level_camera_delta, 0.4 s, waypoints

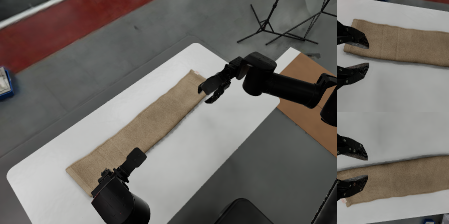R 162 816 589, -31 93 18, -58 -34 74, 41. L -209 817 207, -20 93 32, 73 36 -58, 40. Camera 888, 0 85 53, 100 0 0

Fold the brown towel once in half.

R500514519505491487499 L495514511484508503499
